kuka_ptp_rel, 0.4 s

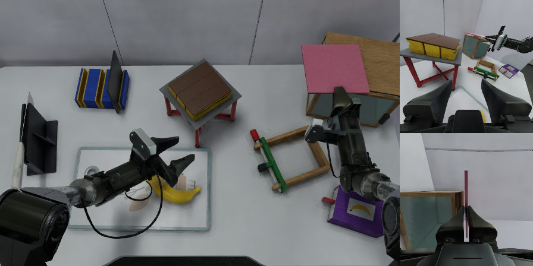R joints -1 109 -40 -4 -61 -89, 478 -308 194, 100 2 -5, 5 0 100, 5. L joints -16 106 -36 46 -56 -28, 350 66 135, 55 -78 -30, -76 -61 21, 61. Camera 5 4 999, 41 2 -91, 2 -100 -2

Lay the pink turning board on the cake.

R: PTP_REL {A1 6.67, A2 -0.33, A3 -0.25, A4 -0.86, A5 0.73, A6 0.78}
R: GRIP(0.0)
L: PTP_REL {A1 2.51, A2 1.75, A3 -1.72, A4 2.30, A5 -2.46, A6 -11.53}
L: GRIP(68.3)
